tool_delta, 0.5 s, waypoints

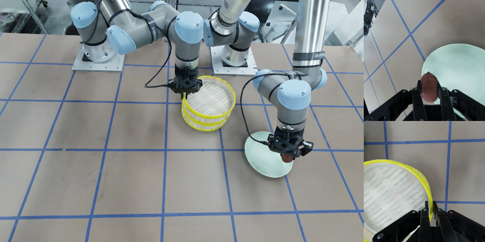R 45 589 459, 3 100 0, -100 3 -3, 14. L 442 626 226, 40 88 -25, -76 47 45, 37. Camera 708, 5 87 50, 100 -6 0

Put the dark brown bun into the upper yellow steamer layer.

R500500500500500500514 L495525470495500500499
